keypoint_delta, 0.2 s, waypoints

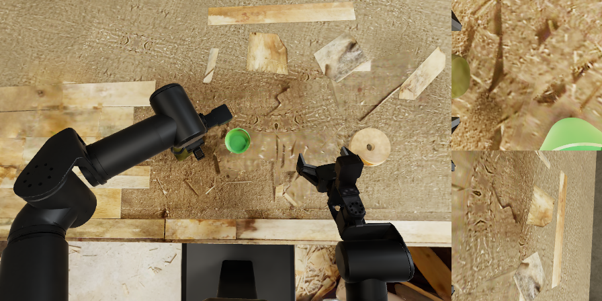R 222 729 61, -12 61 78, 99 0 16, 107. L -151 839 94, -12 99 -6, 50 0 -87, 88. Camera 875, -5 100 8, 100 5 0

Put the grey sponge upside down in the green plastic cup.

L498519496466499554529499443
